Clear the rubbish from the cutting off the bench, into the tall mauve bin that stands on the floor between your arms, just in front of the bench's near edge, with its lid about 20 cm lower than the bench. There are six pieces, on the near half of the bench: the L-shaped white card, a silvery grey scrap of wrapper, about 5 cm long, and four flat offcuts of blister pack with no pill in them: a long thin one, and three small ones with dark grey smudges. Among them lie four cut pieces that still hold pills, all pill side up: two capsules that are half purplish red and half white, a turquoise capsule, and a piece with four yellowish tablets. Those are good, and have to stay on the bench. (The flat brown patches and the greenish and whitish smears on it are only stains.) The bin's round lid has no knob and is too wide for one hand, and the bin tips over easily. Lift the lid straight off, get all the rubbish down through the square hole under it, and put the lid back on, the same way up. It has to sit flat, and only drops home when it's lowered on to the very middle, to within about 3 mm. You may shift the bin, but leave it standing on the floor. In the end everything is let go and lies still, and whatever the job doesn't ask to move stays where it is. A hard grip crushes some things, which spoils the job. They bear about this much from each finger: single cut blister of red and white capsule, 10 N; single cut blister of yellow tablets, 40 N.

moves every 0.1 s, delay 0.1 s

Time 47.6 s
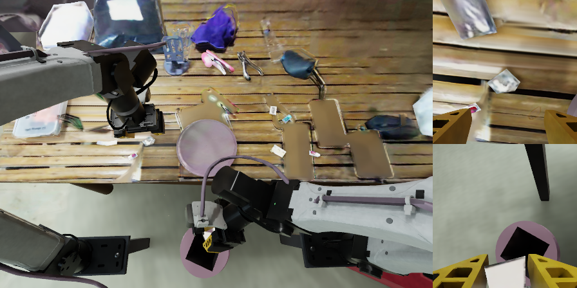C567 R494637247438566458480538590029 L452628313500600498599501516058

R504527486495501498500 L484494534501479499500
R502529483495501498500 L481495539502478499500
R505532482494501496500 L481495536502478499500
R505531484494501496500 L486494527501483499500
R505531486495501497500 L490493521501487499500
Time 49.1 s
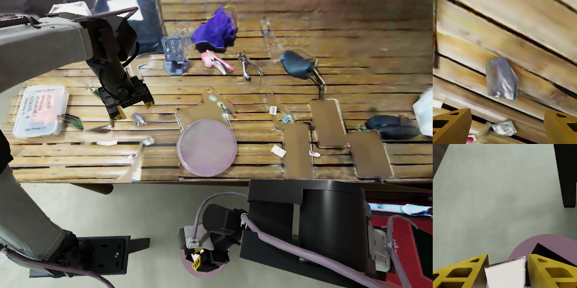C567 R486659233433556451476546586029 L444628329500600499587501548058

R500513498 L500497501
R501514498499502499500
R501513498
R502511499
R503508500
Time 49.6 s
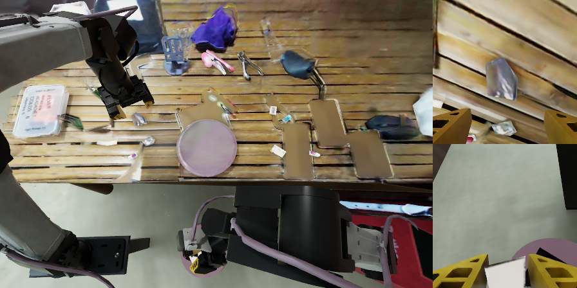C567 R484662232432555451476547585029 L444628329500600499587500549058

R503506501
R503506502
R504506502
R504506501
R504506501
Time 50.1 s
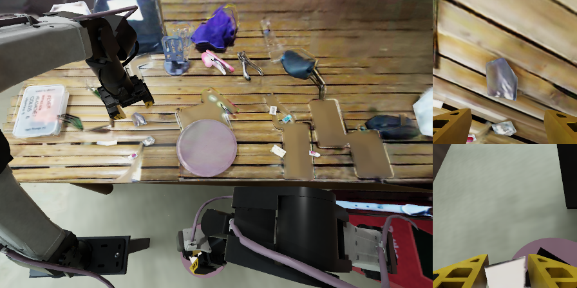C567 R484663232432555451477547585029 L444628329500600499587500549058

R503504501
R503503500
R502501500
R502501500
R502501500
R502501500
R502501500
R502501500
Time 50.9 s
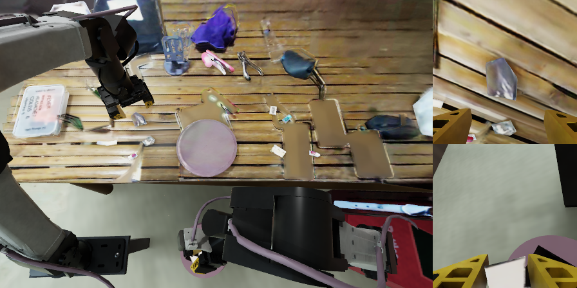C567 R484664232432556452478546586029 L444627329500600499587500549058

R502500500
R502500500
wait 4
R500503500 L499506499
R500506500 L497511498
R500513500 L496519497
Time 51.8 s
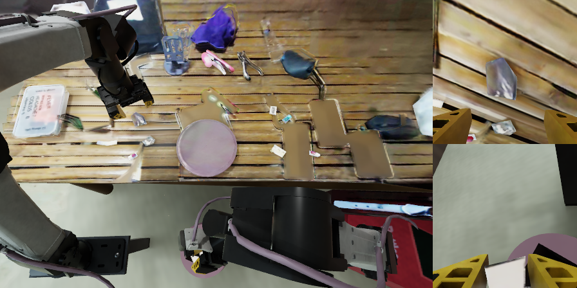C567 R485664232432556452478547586029 L444627329500600500587500549058

R499517500 L494528493
R497520500 L495531491497501501500
R493521501 L496533490496501501500
R493522501 L497531490495502501500
R494523501 L497531488494502501500
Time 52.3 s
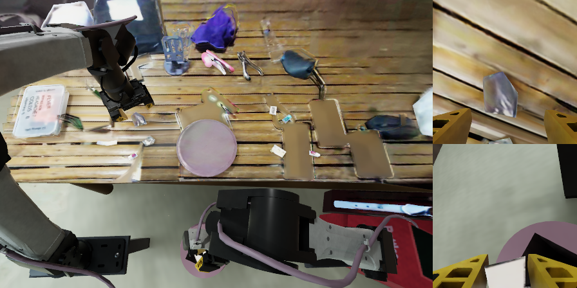C567 R487673232433557452479547586029 L443632330501600504587497550058

R494521501 L497531486494502502500
R494519501 L497532485493502502500
R493514500 L497528485493502502500
R493510500 L498525487493502501500
R494506501500499502520 L498523488494502501500
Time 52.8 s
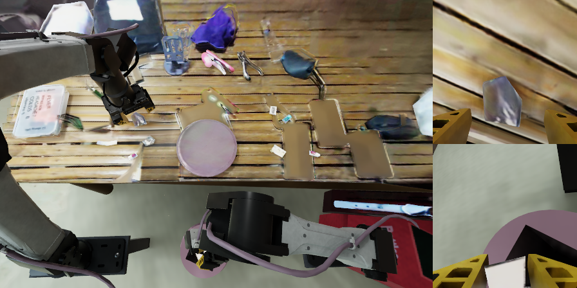C567 R487681232433557452479547586029 L442636330501600504587497550058

R495506501500499502520 L498522488494502502500
R495502500500499502510 L497522488494502502495
R494497499 L498521488494502502495
R494494499500499503500 L498518490494502501495
R494493500500499503500 L499510494497501501495
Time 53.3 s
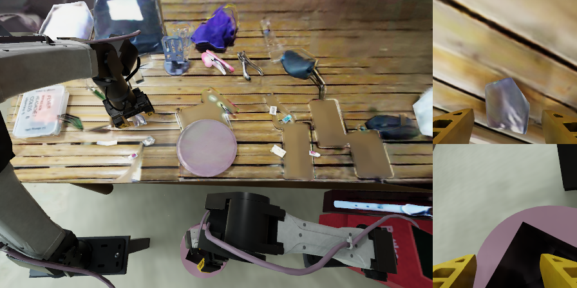C567 R487684232434557452479547586048 L442639327501600500587499549053

R494488500 L500504498499501500495
R494483500 L500504498499501500495
R494474501500499503500 L499504498499500501495
R492465503501499504500 L499503498499500501495
R491461505501500505500 L499503497499500501495
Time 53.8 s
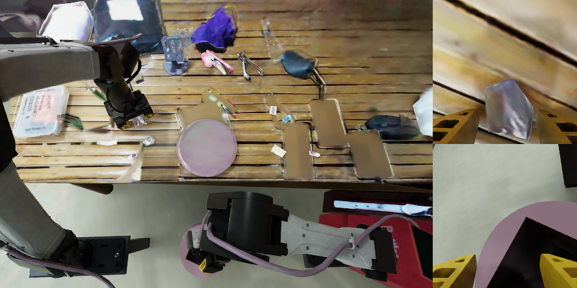C567 R489681231435558452480548585048 L442640327501600500587499549045

R492460508501500504500 L499504497499500501495
R495465511501503502500 L500503498499500501495
R495466513502505502500 L500503497498500500495
R496468515502506501500 L500503497498500500495
R498470517502507500500 L500503498499500500495
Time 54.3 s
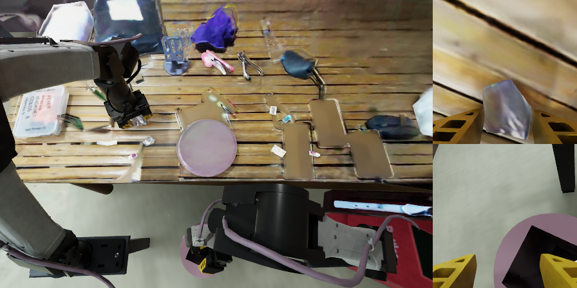C567 R490670233434560454483548586048 L442640327501600500587499548036

R498471520503508500500 L500503498499500500495
R498472521503509500500 L500503497499500500495
R499473521503509500500 L500503497499500500495
R499473521502509500500 L500503497499500500508
R499473520502508500500 L500499499
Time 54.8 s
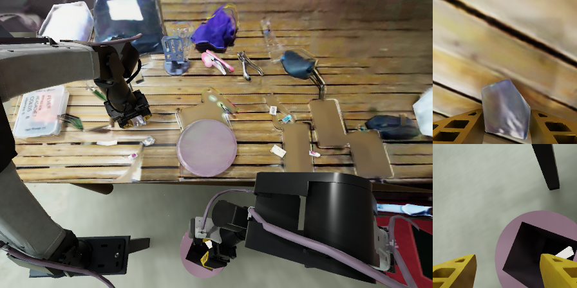C567 R492661239434564461494547588048 L442640327501600500587499548033

R499474520502508500500 L500495501
R500474520503508500500 L501481502
R501475520503508500500 L501467504
R501474520503508500500 L502457510
R501474520503508500500 L504451517507500499500
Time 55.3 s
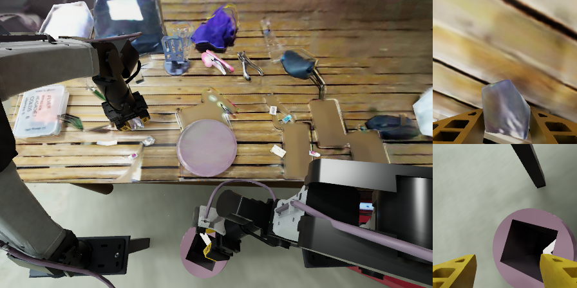C567 R495654245434568468504547588048 L441638324499600493587504548033

R501474520503508500500 L504454516508500499500
R501474520503508500500 L503457515509500498500
R502474521503508499500 L503464514509500498500
R502473521503508499500 L503469513509500498500
R500471523504509500500 L503472513509500498500
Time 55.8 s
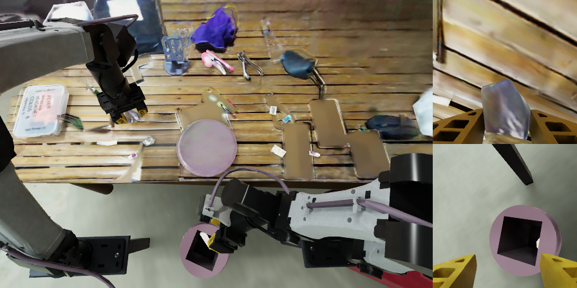C567 R499647251436573474516545588048 L442631325499600492588505548033

R497468525505509501500 L503473512508500498500
R496465528505510501500 L502473512508500498500
R495461531505511501500 L503473512509500498500
R496457536506512501500 L502477510508500499500
R498455539507513500500 L501485506505499499500
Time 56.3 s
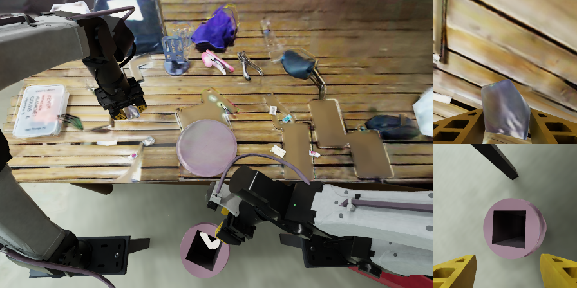C567 R504639258441579482530542585048 L442627327500600496588502548033

R496462534507511502500 L500495502
R498465536506511501500
R504468539505513498500 L500502499
R504469539505513499500 L500502498
R504469542504515499500 L500502499
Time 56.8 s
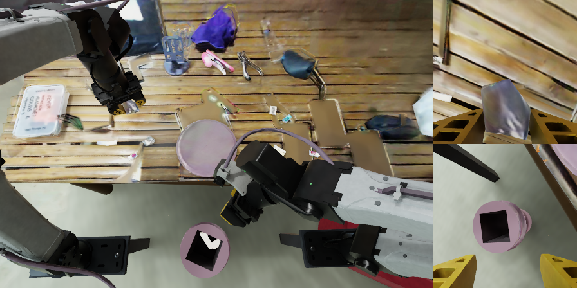C567 R509631269446584492547538580048 L442624329501600500588499548033

R508473544502517496500 L500502499
R504477536502513498500 L500502499
R505482538502514497500 L500502499
R510488540499515495500 L500502499
R509491536499514495500 L500502499
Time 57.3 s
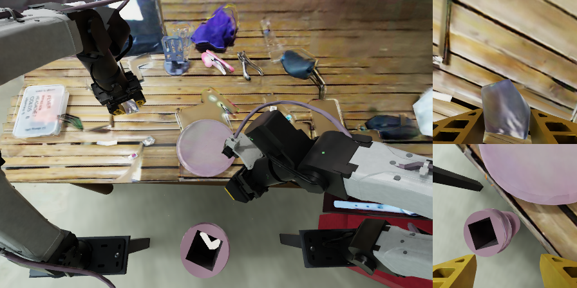C567 R514626281452588500564535569048 L442624329501600500588499548033

R509491538500514495495 L500502499
R512491540499515494495 L500502499
R510492537500514495500 L500502499
R510492537500514495500 L500502499
R510492534500513495500 L500502499
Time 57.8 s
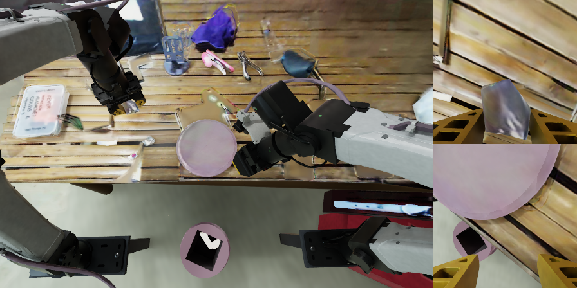C567 R520626293462592503579531553044 L442624329501600500587499549033

R510492535500513495500 L500502499
R507492528501509496500 L500502499
R505492525502508497500 L500502499
R504492523502507498500
R505492522501507498500 L500502499
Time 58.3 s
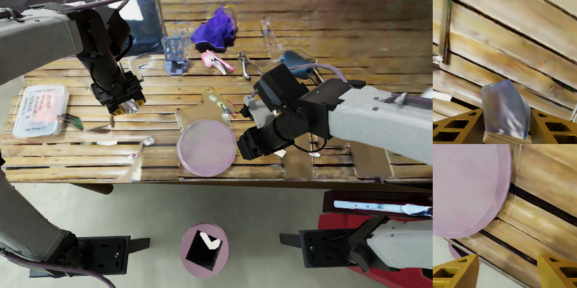C567 R523627301468595504587527542044 L442624329501600500587499549033

R504492520501506498500
R503492518502505498500
R502492518502505498500
R503492518502505498500
R503492518502505498500
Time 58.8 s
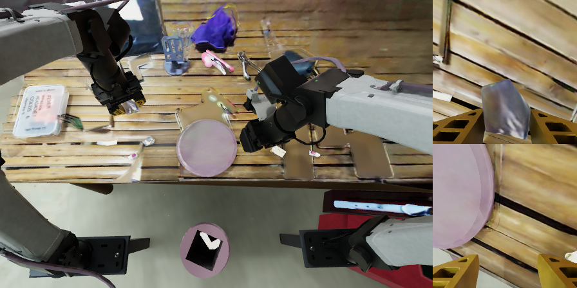C567 R525627305471596504590525536044 L442624329501600500587499549033

R502492515502504499500
R501492513503503499500
R500492511503502500500
R499492510503501500500
R499492510
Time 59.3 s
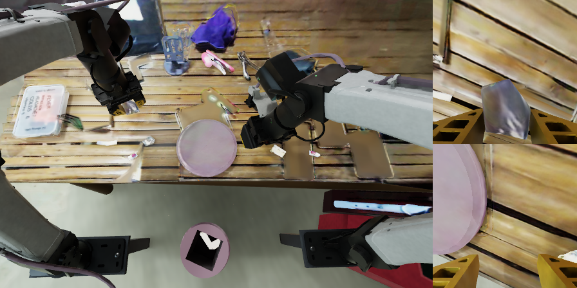C567 R526627307473596504591524533044 L442624328501600500587500549033

R499492510
R500493508
R500496504
R500498502
hold
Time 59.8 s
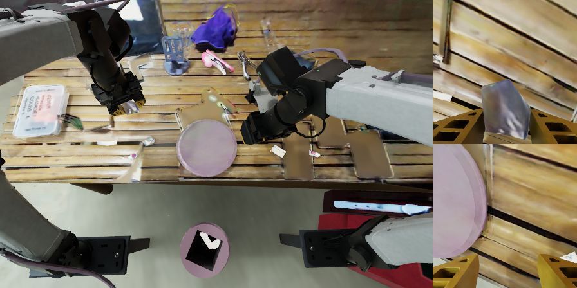C567 R526625309473596506591524533044 L442624328501600500587500549033

R506500512498505497500
R513502522496510495500
R516503531496514493500
R517504531497515492500
R516503529497514493500
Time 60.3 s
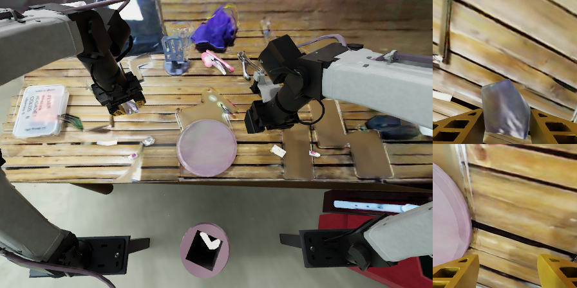C567 R530625317479598504595519523044 L442624328501600499587500549033

R516503528497514493500
R516503527497514493500
R515503526497513493500
R514503525497513493500
R513503523497512494500
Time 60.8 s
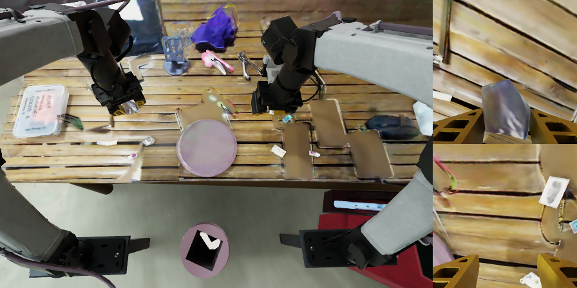C567 R535626328489599503599511505044 L442624328501600499587500549033

R509503515499509495500
R508503512499507496500
R507502511498507496500
R507503512498507496500
R507504509499506497500
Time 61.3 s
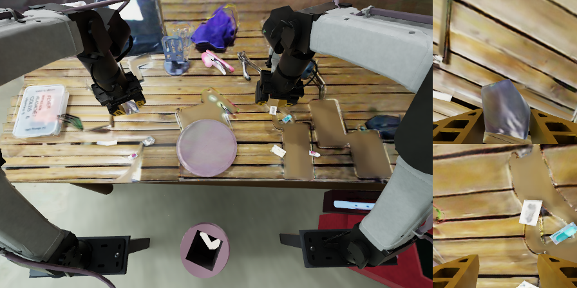C567 R539626335495600501600505494044 L442624328501600499587500549033

R506504507499505497500
R505503507499504497500
R505503508499504497500
R505503506499504498500
R505503505499503498500
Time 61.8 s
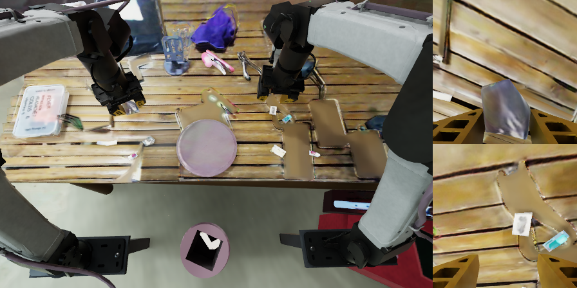C567 R540627339498600500599502488044 L442624328501600499587500549033

R504503504499503498500
R503503502499502498500
R502504500
R502503500
R501503500
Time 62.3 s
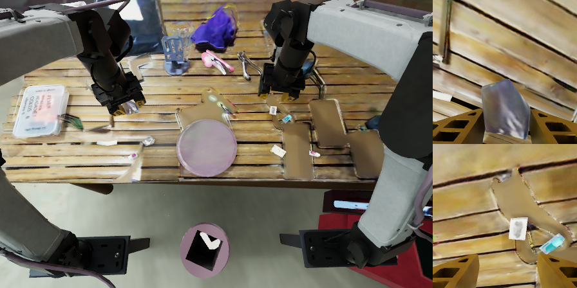C567 R541627340500600499599500486044 L442624328501600499587500549033

R501503500
R501503499
hold
hold
hold
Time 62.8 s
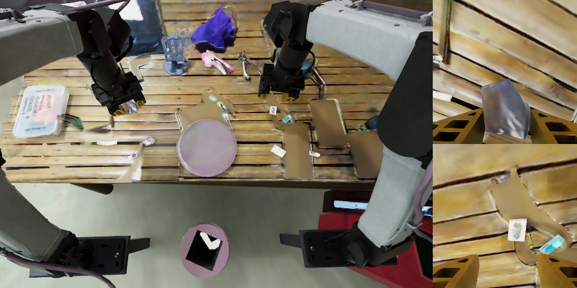C567 R542627340500600499599499485044 L442624328501600499587500549033

R502505499 L502499495500502500500
R504510498499501500500 L505499491500504500500
R507518496499502500500 L509497482500507500500
R509526494498503500500 L515492476502511500500
R508530491497502500500 L520486471504514499500
R506530491497501500500 L523481470506516498500
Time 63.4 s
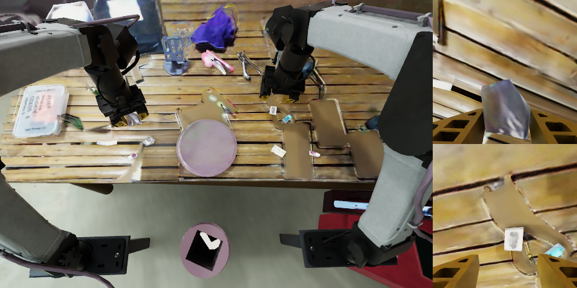C567 R543631341500600500599500483044 L445628320499600493590504544033

R503526491 L523481469506517498500
R502522490 L523484468506518498500
R501516491 L518486476505514498500
R502514490 L518486476505514498500
R502514490 L519487473505515498500
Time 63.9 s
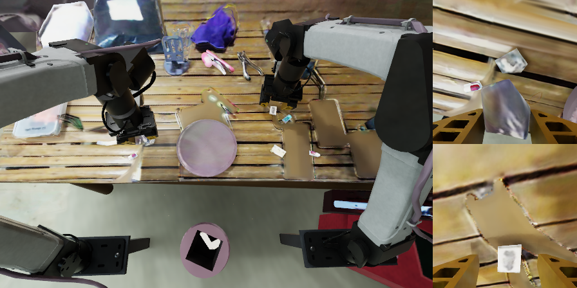C567 R544638340500600499598500482044 L453625306499600494597503526033

R502512490 L516488478505513498500
R502509491 L517487478505513497500
R501507492 L518488475504514498500
R501506493 L521488469504516498500
R501506494 L521488468504515497500
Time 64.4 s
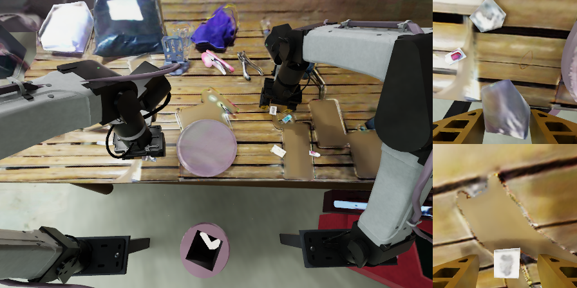C567 R545640339500600499598499482044 L460624294498600495600502509033

R501506494499500500495 L519489470504514497500
R500504494499500500495 L518490471504513497500
R501504494499500500495 L518493471503512498500
R501504494498500500495 L517495471503512498500
R500504494498500500495 L517499472503511497500
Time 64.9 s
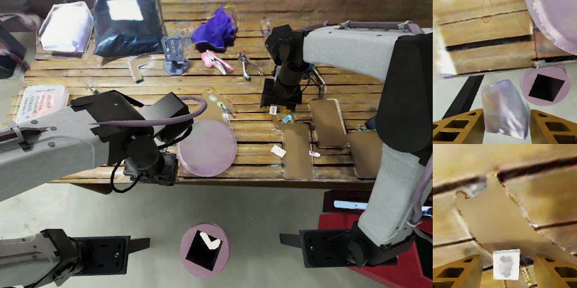C567 R545640339500600500598500482037 L468623280498600496599502487033

R500504494498499500495 L516502473503512497500
R500504494498499500495 L517507474503510497500
R500504494498500500495 L517511474502508497500
R500504494498500500495 L516517475502507497500
R500504494498500500495 L515522475502507498500
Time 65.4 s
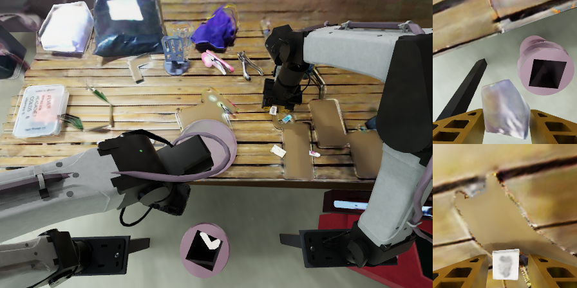C567 R545640339500600500598500482029 L474628268498600498595501470033

R500504495498500500495 L510518481501504499500
R500504495498500500495 L508522483500504500500
R500504495498499500495 L510526483501505499500
R500504495498500500495 L510528482500506500500
R500504496498500500495 L508529480500506501500
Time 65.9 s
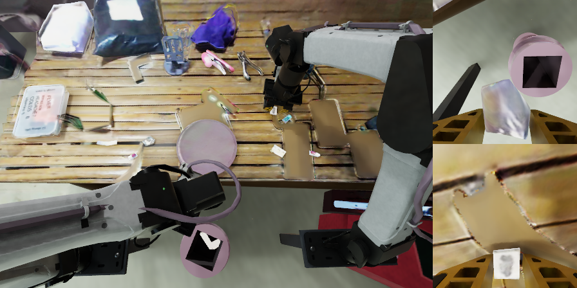C567 R545640339500600500598500482020 L480639260500600499592500461033

R500504496498500500495 L510530480500506500500
R500504496498500500495 L508524483500505500500
R500504496498500500495 L507524483500505501500
R500504496498500500495 L510526483500505499500
R500504496498499500508 L511530480500506499500
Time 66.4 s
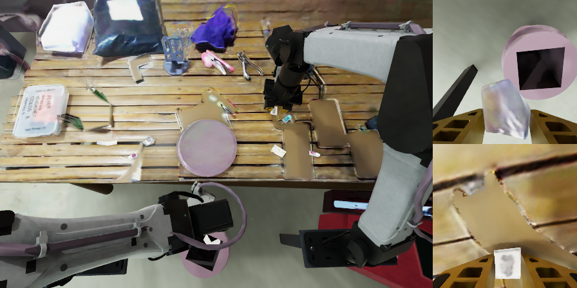C567 R545640338500600500598500482018 L483651253499600499588500452033

R500504496 L508531479500506501500
R500500498 L508530480500506501500
R499496500 L510529481500506500500
R499482502 L512527482500506499500
R498468503 L513527482500506499500
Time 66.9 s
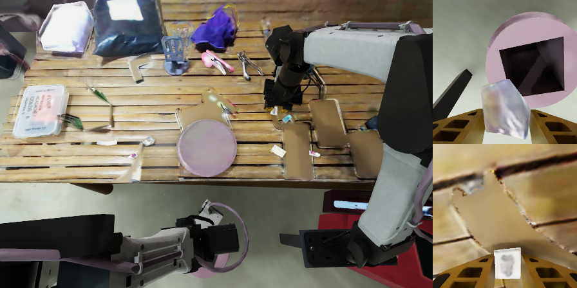C567 R545640337501600498598499482018 L486665245497600499583502444033

R495457512503500501500 L515526484500506498500
R493450520508500502500 L518526486500507497500
R493454520509500503500 L516525488500505497500
R493460518509500503500 L515523490500503498500
R493463517509500503500 L513517493
